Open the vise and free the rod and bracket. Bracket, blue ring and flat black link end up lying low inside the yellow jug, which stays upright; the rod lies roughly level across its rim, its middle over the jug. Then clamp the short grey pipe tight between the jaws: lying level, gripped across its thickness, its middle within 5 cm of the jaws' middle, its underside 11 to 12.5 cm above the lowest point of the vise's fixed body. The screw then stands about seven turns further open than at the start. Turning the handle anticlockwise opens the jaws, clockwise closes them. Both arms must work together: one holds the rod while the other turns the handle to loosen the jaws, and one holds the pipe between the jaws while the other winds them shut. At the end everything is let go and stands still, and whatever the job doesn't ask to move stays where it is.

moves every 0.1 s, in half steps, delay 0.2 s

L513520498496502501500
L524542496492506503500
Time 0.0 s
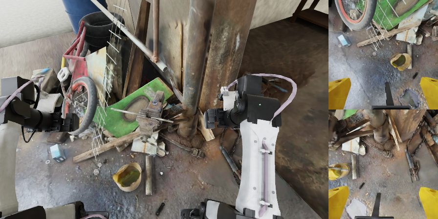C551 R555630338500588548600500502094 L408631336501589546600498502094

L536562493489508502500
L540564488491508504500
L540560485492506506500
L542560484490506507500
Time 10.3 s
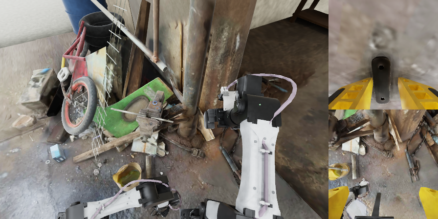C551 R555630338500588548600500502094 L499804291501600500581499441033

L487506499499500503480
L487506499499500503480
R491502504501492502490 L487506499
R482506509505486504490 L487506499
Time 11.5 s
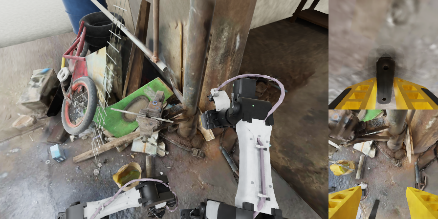C551 R547634343481583552596504528058 L491801289495600498581503442021

R456504506509470511495 L521416527504496492490
R456508510509468511495 L488420529505494497490
R452510511509464511500 L470410534503492498490
R458506509507470510500 L491424537506494494490
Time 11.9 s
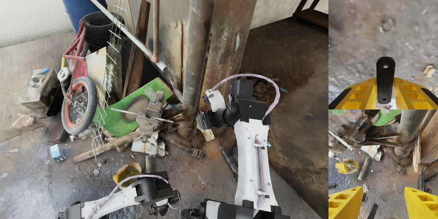C551 R543635345472580553591506540054 L496789291499600500581500442021

R458510509505470511500 L498424547506494491490
R456512513508468512500 L486424551507494493490
R451514513509466513500 L469418557508490494490
R460510508505472511500 L480436549508494494490
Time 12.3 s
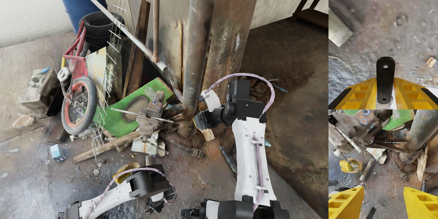C551 R538636347462577551584506553052 L489778294498600499584501446021

R458510506505470511492 L478438551508494494490
R456510510508468512492 L470436552508494494490
R451510513511464512500 L456428561509490496490
R460510508508472512500 L474440554511494495490
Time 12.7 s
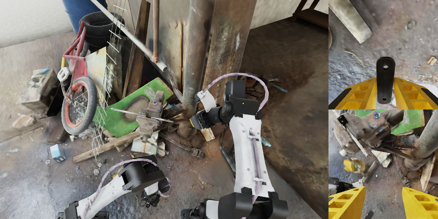C551 R534638349454574548577507563046 L483770299499600500588501452020

R458510506508472512495 L474442554511496495490
R456510506508468512495 L462440554511494495490
R451512509507464514500 L449434563509490496490
R460510508506472513500 L464446553509494496490
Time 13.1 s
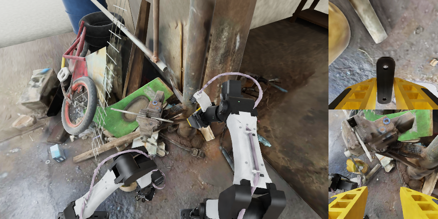C551 R529639351446571545568506573041 L477763306500600502591500458020

R460504508508472512495 L465448552509496496490
R455502508511468512495 L454446550509496499490
R452506511512464514500 L442438558509492499490
R461500510511472512500 L457448548509494499490
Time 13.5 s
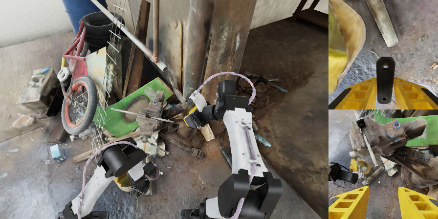C551 R525642353438568539558507581037 L470757313502600504593499464020

R462494511513472513500 L456450546509496499490
R457492512513470513500 L447450547509494499490
R452496518514466514500 L436444555509490499490
R461490514513472513500 L452454544509494499490
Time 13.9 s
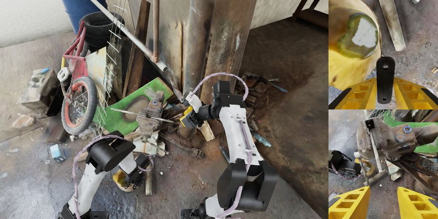C551 R521645354431566532548507588036 L463751320503600506595499470020

R462490511515474512500 L456458542509498499490
R462488511515474512500 L455462537506498498490
R459492511513474513500 L451462538504496499490
R463492513511478512500 L458464535506496498490
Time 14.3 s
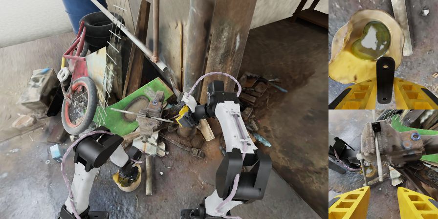C551 R516647356426563525536505593036 L456746327503600509597499477020

R468490510511480512500 L470466530506498498490
R474484508509486511500 L481470525506500498490
R476490504508490509500 L491482518506502498490
R476494504506492508500 L497492517508504497490
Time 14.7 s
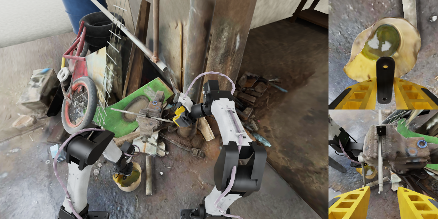C551 R513649357423560520528504596036 L449744331502600509598499481020

R475498502504494509500 L497498517506502498490
R476504500501494509500 L495504511
R476512497498496508500 L492510506
R475514495496496508500 L492514506
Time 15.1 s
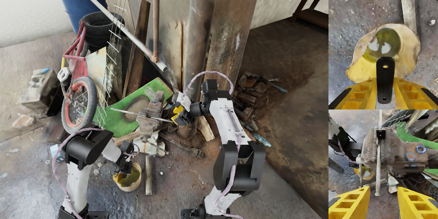C551 R511649359422559521525499597036 L449743333503599511598499481020

R478512493494496509500 L493510507
R483506492494498509500 L492504510
R486504493494498509500 L493498512
R486502493493498507500 L494496513
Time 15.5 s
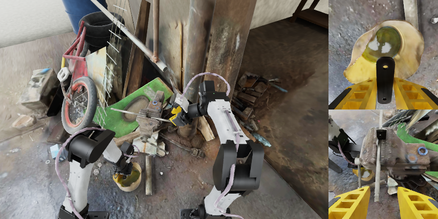C551 R509650359422559521524498597036 L449746332503599510598499481020

R486500493496498508500 L496496512
R487500494496496508500 L496496512
R488500493496496508500 L496496512
R488498493496496508500 L496496512
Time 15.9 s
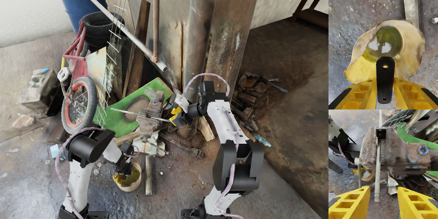C551 R509651359422559521525499597036 L448746332503599510598499481020

R488498493496496508500 L496496512
R487498494496496508500 L497496509
R487498494497496507500 L497498507
R487498494497496507500 L501498504
R487498494496496508500 L501498504
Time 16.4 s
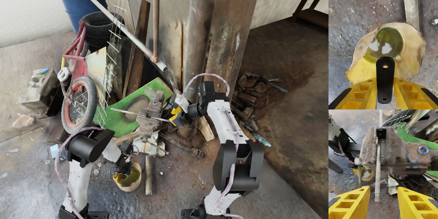C551 R509651359422559521525499597036 L448746333503599511598499481020

R487498494496496508500
R487498494497496507500
R487498494497496507500
R487498494496496508500
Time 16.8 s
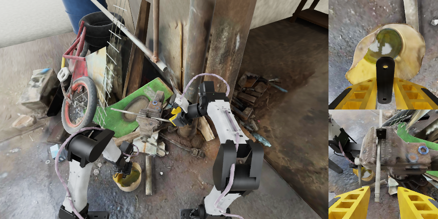C551 R509651359422559521525499597036 L448746333503599511598499480020

R487498494496496508500
R487498494497496507500
R487498494497496507500
R487498494496496508500
R487498494496496508500
R487498494497496507500
R487498494497496507500
R487498494496496508500
R487498494496496508500
R487498494497496507500 L502520496
R487498494497496507500 L507540493502498499490
R487498494497496507500 L508566487502496499490
R487498494496496508500 L506582477
R487498494497496507500 L506586477496496501490
R489498495497498507500 L507586481
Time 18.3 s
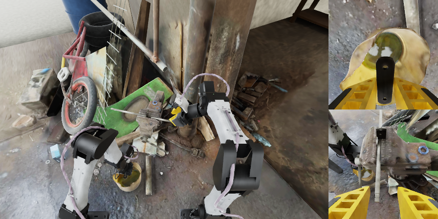C551 R509651359422559521525499597036 L449753334505599514598498481020

R489500495496498505500 L504576488
R492500496496498505500 L504570488
R484514494496498505500 L504556488
R474528493497498507500 L504548488
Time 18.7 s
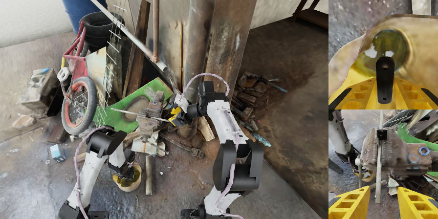C551 R509651359421558520524499597036 L449766333505599514598498482020

R472532490494498506500 L504528488
R475526488492500506500 L504516488
R480516492496500505500 L504506488500498500514
R483514492495500503500 L504506488500498500513
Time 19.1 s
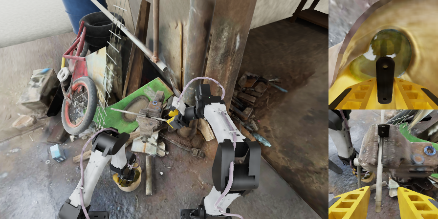C551 R506655359421558520523499597036 L449773333504599513598498482020

R483512492 L502508484498498501510
R483512497 L499508481
R485516496 L499482481
R485518496 L499456481
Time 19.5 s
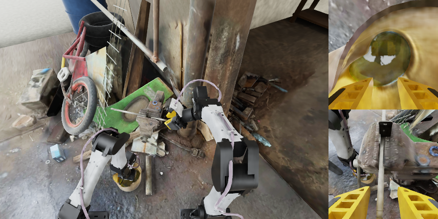C551 R504658359420557519523500597036 L449773334505599515598498482032

R489516495 L501426483
R494512494 L508404497
R498508497 L512398507
R498508497 L510428501
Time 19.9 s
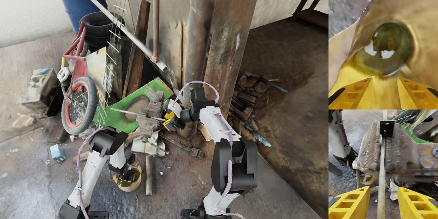C551 R502659359420557519523500597036 L448767331503599511598499482032

R496508498 L520434494513500498500
R496508498 L529434486522500497500
R498508497 L532428486527498497500
R498508497 L537424497533496495500
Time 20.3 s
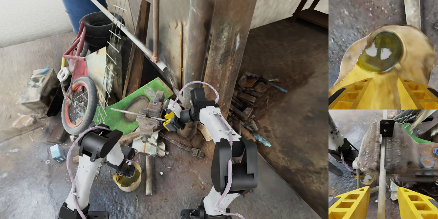C551 R502659359420557519523500597036 L450756333505599515598498482032

R498508497 L537422497538492496500
R498508497 L527438494531492499500
R498508497 L524438493532490498492
R498508497 L527434497537490497492
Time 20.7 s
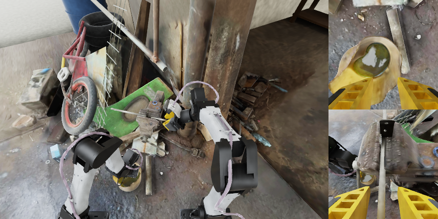C551 R502659359420556519523500597036 L458744333510594532598496478032

R498506497 L520442494532492498500
R497504499 L522438497534492497485
L522432497539490498485
L518442495532490498493
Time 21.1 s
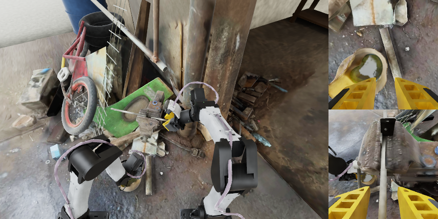C551 R502660359420557519523501597036 L465734333514586549597497478020

L521436498537490497500
L519430499540490495500
L515440497534490497500
L514436500537490497500
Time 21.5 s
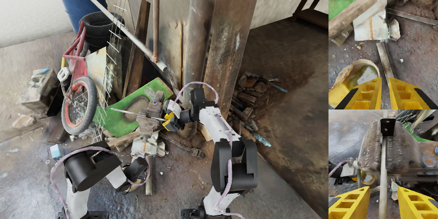C551 R502660359420557518523501597036 L471726333516577562597498477008

L519430499541490497500
L513438498535492495500
R500500500500500500465 L514434500538490496492
R500500500500500500465 L516430502541490497492
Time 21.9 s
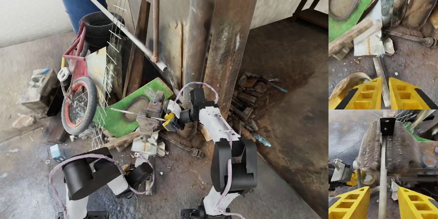C551 R502660359420557518523502597036 L479715334519561577597498477008

R500500500500500500490 L512442497533492499500
R500500500500500500494 L508448502533492502500
R500500500500500500494 L512448507532492500500
R500500500500500500494 L516456506528494503500
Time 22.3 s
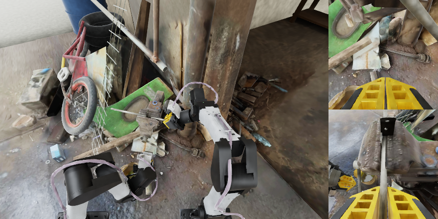C551 R502660359420557518523502597008 L484706334521545587598497478000

L512470504523496506500
L507486510516496509500
L501500512508496509500
L502506513504498507500
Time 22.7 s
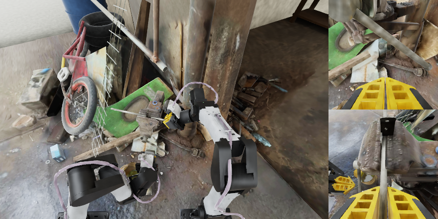C551 R502660359420557518523502597008 L487698336521532593598497479000

L502506513503498505500
L498506516
L499506517
L502508513
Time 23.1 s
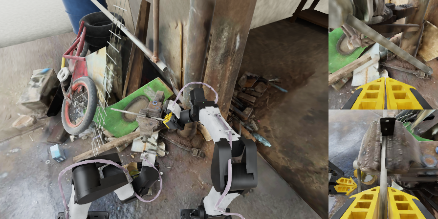C551 R502660359420557518523502597008 L488698338520530593598499479000

L503508508
L501506502
L500504500
hold
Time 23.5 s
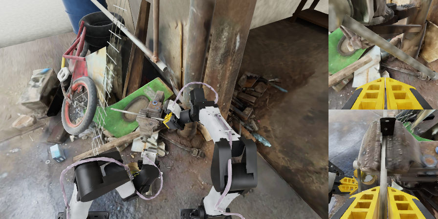C551 R502660359420557518523502597008 L489699340519530594598501480000

hold
hold
L500504500
hold
hold
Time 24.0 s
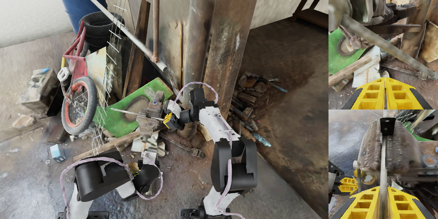C551 R502660359420557518524502597008 L489699340519530594598501480000

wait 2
R497494492501500504494 L510502515
R497486485503500508494 L522504529502502499500
R497486485503500508494 L537498530504506499500
R497486485500500507494 L546492522506508501500
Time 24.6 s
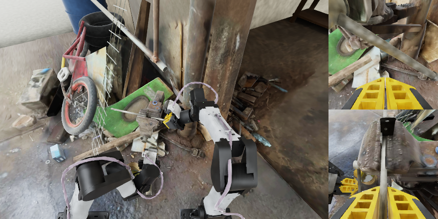C551 R502660359420557518524502597008 L489699341519530594598501480000

R497486485499498506494 L549472505506512501500
R497486485499498506494 L550456495507512500500
R496486486499498506494 L553432493513512494500
R497486485499498506494 L558408493517512489500
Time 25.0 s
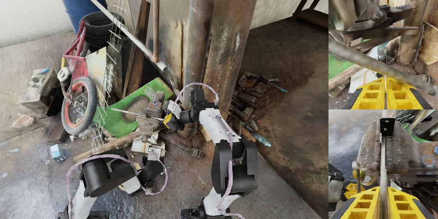C551 R502660359420556520525500597008 L494699345520528594598502479000

R497486485499498506494 L552386494519510485500
R497486485499498506494 L543372495520510484500
R496486486499498506494 L526366499522506486500
R496486486499498506494 L510366501523502487500
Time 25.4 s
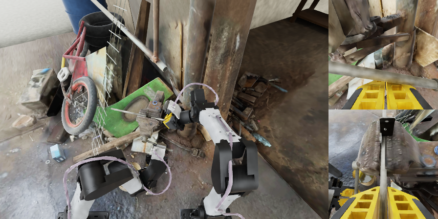C551 R502660359420556520525501597008 L500692344525524594596504474000

R497486488499498506494 L503372501521500488500
R497486488501496504494 L485374503521496488500
R497486488501496504494 L470378506521494488500
R497484488502496506494 L456384510521492491500
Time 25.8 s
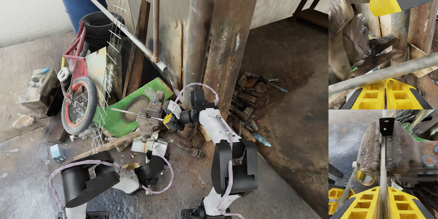C551 R502660358419556520525502597008 L501679344527516595596503472000

R496484491503496505494 L433404516518486495500
R498484489502496506494 L417422517517482496500
R497484488502496506494 L412438513513480498500
R498484489502496506494 L407460512508478502500
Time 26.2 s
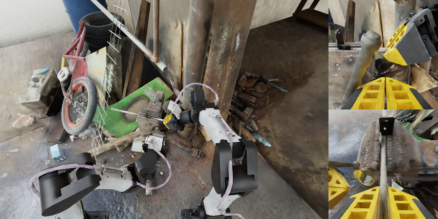C551 R502660358419556520525502597008 L497660346525503597597500475000

R498484489502496506494 L400472512506476501500
R498484489503496505494 L397484511504476502500
R496484491503496505494 L397502511498476501500
R496484491503496505494 L400518512496476501500
